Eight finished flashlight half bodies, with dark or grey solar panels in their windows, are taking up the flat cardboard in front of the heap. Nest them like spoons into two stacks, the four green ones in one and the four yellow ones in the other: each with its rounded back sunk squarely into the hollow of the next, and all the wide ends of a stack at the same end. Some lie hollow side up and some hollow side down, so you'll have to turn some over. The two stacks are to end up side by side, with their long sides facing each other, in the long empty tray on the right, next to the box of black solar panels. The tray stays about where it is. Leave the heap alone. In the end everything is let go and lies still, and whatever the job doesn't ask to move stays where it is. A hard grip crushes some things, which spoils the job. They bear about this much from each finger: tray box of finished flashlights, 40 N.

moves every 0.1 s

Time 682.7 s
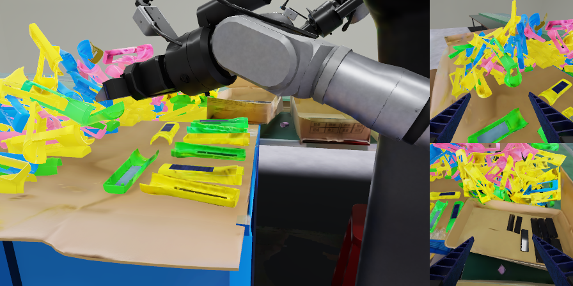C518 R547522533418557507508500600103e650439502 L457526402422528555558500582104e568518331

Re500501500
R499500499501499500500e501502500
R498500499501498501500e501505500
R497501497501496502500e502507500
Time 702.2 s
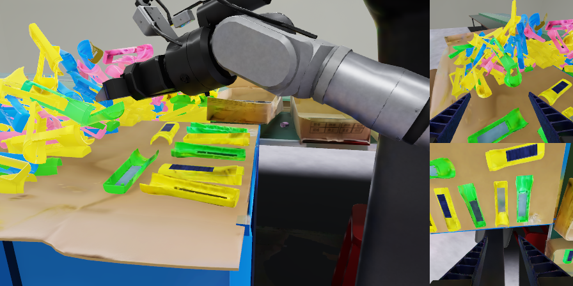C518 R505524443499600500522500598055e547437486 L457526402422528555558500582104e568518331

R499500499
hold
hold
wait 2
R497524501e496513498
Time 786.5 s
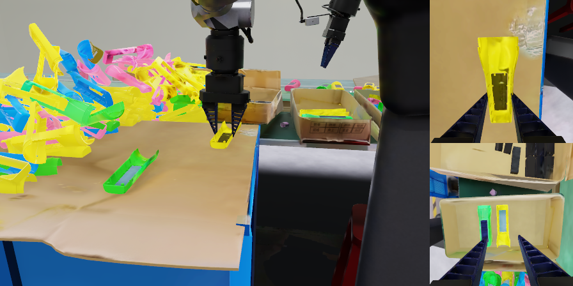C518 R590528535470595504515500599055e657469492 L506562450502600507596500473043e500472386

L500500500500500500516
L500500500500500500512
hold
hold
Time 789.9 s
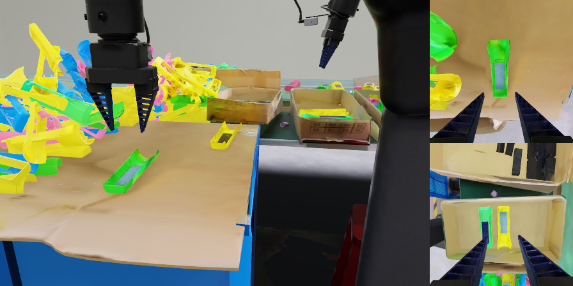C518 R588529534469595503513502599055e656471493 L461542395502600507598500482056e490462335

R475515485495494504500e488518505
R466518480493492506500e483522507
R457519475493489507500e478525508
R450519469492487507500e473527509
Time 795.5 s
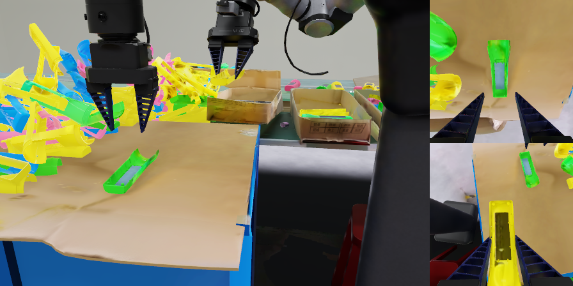C518 R507526449484583447405501531042e576486503 L461542395502600508598500482056e490462335

R502499509490511501490e523520498
R503500514489513502490e529523497
R505500521488516502490e535525495
R509502529488519502490e540525493
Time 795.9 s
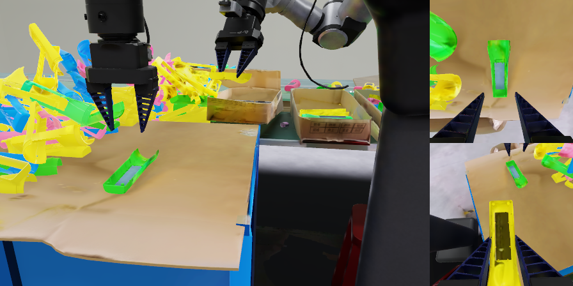C518 R509526455470573439413505548042e588495501 L461542395502600508598500482056e490462335

R513505538489521501490e545524490
R519508546491523500490e549522487
R526511554492526500490e553518485
R535514560494527499490e558514482
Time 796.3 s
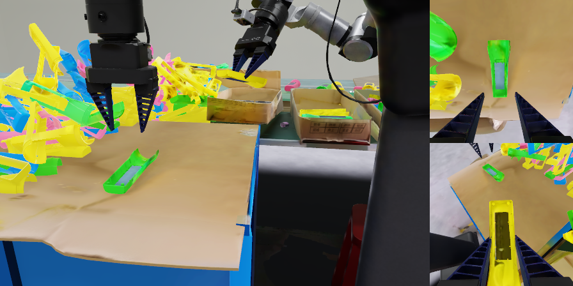C518 R517529474450566443433513573041e608503496 L461542395502600508598500482056e490462335

R545516564497528497490e558509479
R554516566500529496490e558503477
R563515565502528495490e558498475
R571512562504527494490e554493474
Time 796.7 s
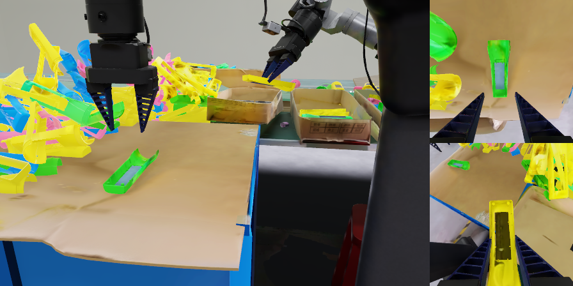C518 R540535500436569466467515593041e631504487 L461542395502600508598500482056e490462335

R576508558505526493490e551488473
R578504551506523491490e546485474
R576500544507521491490e540482476
R571496536508518491490e535482476
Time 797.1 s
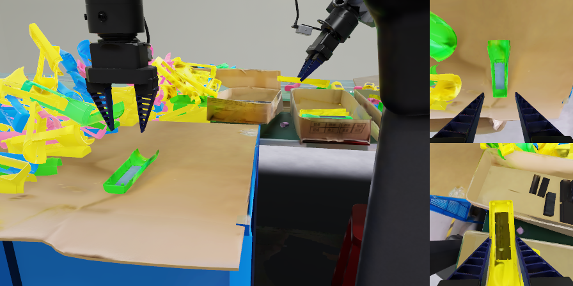C518 R570536520438578493499509600041e648498477 L461542395502600508598500482056e490462335

R564494529507515492490e529482479
R553493522506512493490e522484483
R539493515505509494490e516488487
R523495509503505496490e509493492
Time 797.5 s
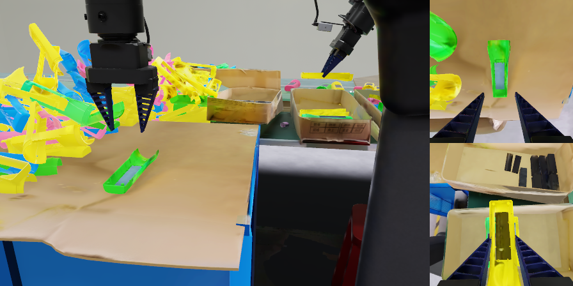C518 R588534528445583508515501599041e657493471 L461542395502600508598500482056e490462335

R511498504e504497497
R505499501
R503500501
R502500501
R502500500
R502500500
R502500501
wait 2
R500507503e499502499
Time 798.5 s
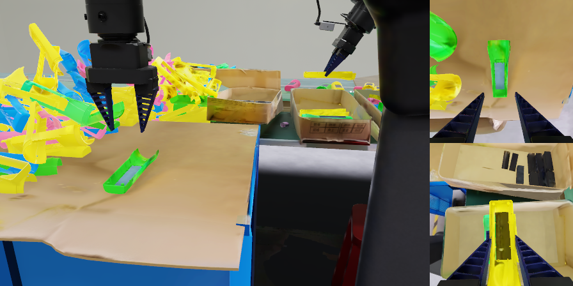C518 R590534529446584509516499599041e657492470 L461542395502600508598500482056e490462335

R498526511500500502490e497505498
R497549516499500503490e494509498
R502566513e492511498
R505567507499501498490e492510498
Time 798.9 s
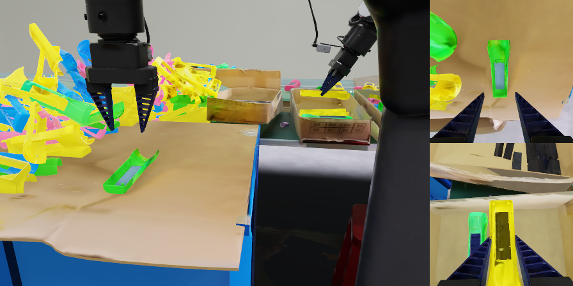C518 R591554535445583510516499599041e655495470 L461542395502600508598500482056e490462335

R505548501e494507499
R501520498e497503500
R499505500
hold
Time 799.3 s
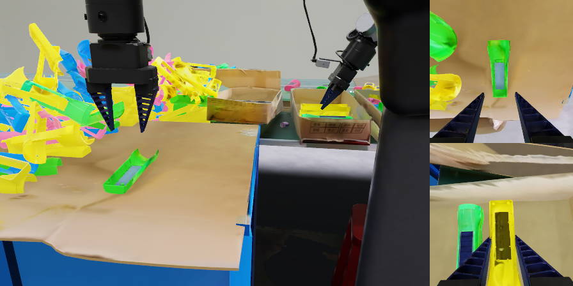C518 R592562535446584509517500599041e654496469 L461542395502600508598500482056e490462335

hold
hold
R499500500500499500515
R499500500500499500515
R499500500500500500511
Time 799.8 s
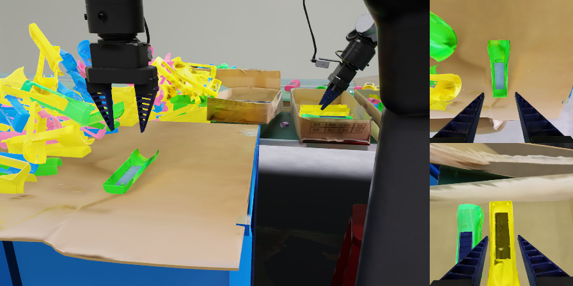C518 R591562535446584509516499599054e654496469 L461542395502600508598500482056e490462335

hold
hold
hold
R501479502e506491504
R501442502e517475511
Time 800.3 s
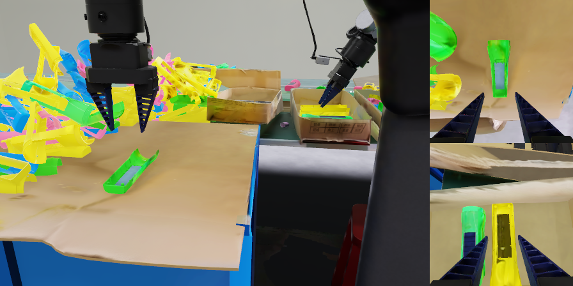C518 R591556535446583508517501599054e655494470 L461542395502600508598500482056e490462335

R501434501e519470512
R501466500e510483505
R502493499
hold
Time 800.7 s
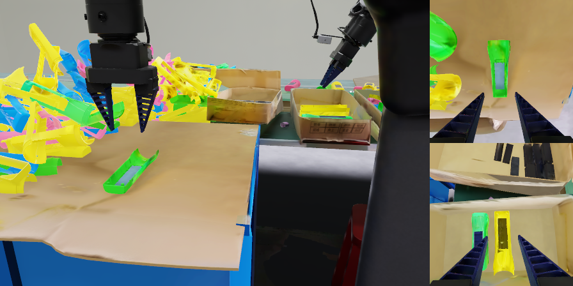C518 R591544535446584509516499599054e659488473 L461542395502600508598500482056e490463336

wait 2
L498521501e501511504
L498560500e504531510
L503572497e506536511
L506541494e504520506
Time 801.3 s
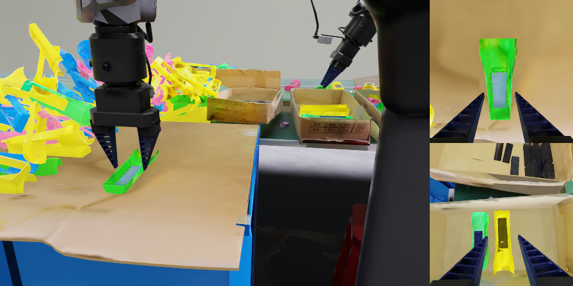C518 R591544535446584509516499599054e659488473 L461561394502600508598499482056e492471338

L500509498
hold
hold
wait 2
L500500501499500501469
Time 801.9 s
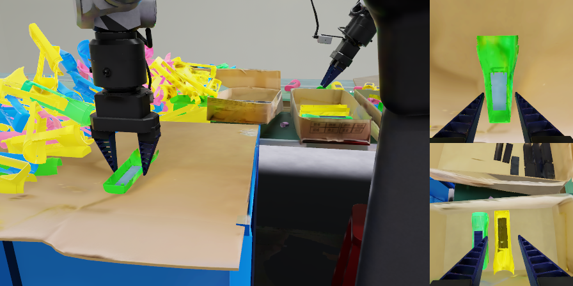C518 R591544535446584509516499599054e659488473 L461563394502600507598500482050e492472338

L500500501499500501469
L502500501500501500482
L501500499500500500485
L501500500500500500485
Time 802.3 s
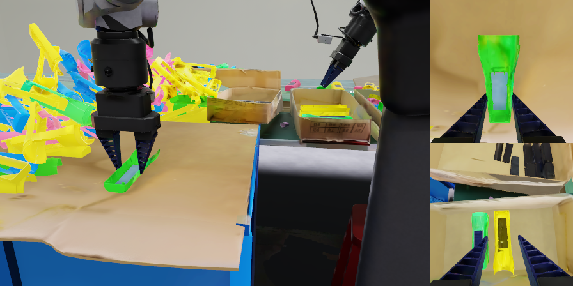C518 R591544535446584509516499599054e659488473 L461562395501600507598500481042e492472338

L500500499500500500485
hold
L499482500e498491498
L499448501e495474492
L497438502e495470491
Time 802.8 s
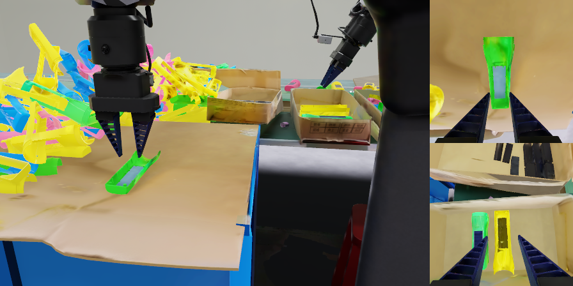C518 R591544535446584509516499599054e659488473 L461550394502600507598499482031e491467337

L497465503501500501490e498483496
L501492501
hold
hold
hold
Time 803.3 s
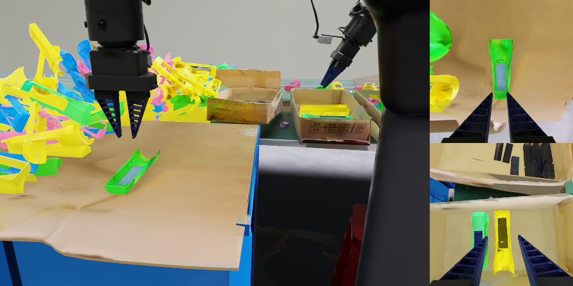C518 R591544535446584509516499599054e659488473 L461545394502600507598500482026e490464336

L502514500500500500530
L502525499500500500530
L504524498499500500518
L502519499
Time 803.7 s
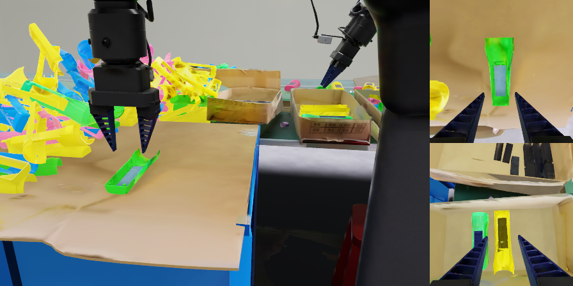C518 R591544535446584509516499599054e659488473 L461552394501600507598500482055e491467336

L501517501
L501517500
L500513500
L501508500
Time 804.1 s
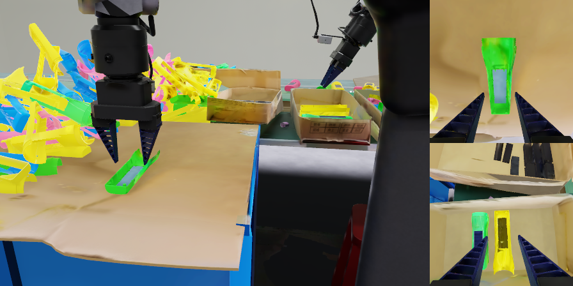C518 R591544535446584509516499599054e659488473 L462558394501600507598500482056e491469337

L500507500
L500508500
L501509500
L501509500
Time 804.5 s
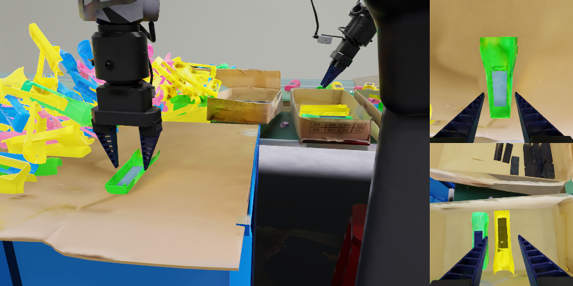C518 R591544535446584509516499599054e659488473 L462560394501600507598500482056e491471338

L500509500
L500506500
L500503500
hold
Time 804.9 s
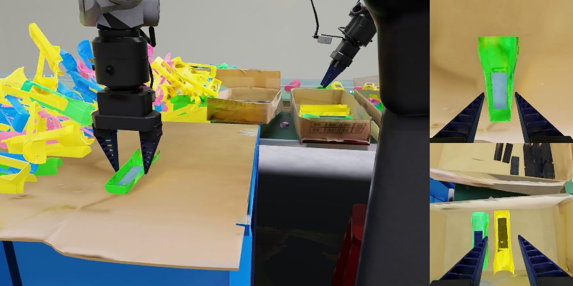C518 R591544535446584509516499599054e659488473 L462562394501600507598500482056e492472338

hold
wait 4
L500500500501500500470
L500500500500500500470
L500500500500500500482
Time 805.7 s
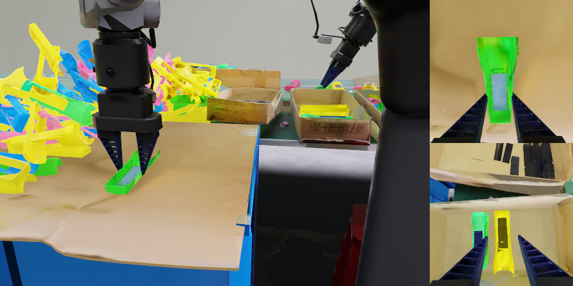C518 R591544535446584509516499599055e659488473 L462563394501600507598500482042e492471338

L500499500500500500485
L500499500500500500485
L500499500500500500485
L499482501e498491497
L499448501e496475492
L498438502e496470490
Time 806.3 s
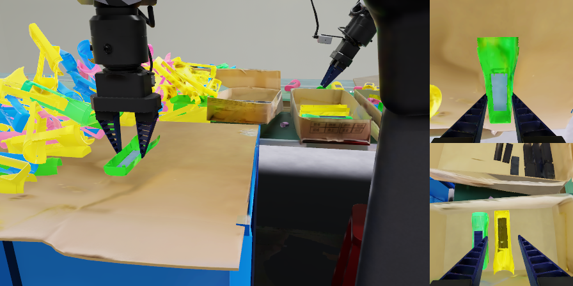C518 R591544535446584509516499599055e659488473 L462550393502600506598499482042e491467336

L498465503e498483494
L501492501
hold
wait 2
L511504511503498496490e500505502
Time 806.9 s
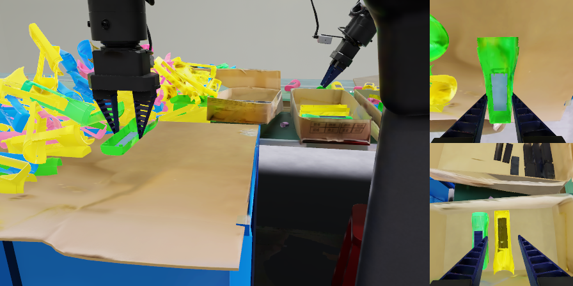C518 R591544535446584509516499599055e659488473 L463545394502600507598499482042e491465335

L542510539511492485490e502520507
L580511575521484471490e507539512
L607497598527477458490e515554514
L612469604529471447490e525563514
